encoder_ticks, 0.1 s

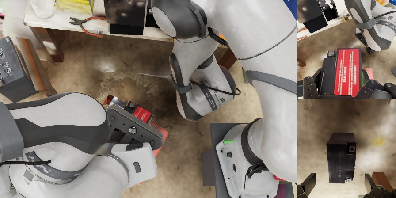R joints 43 65 -8 -147 15 204 -70, 253 -306 122, 3 -28 -96, 100 8 0, 88. L joints -59 -33 -49 -170 30 149 -96, 43 -5 516, 59 -24 -77, -52 -85 -14, 72. Camera -108 6 1216, 29 -7 -95, -2 -100 7
2534,2793,1952,372,2217,4371,1254,88,1373,1673,1495,115,2388,3742,952,72

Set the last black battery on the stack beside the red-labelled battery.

2533,2787,1957,372,2216,4359,1260,88,1378,1682,1493,114,2389,3748,951,32
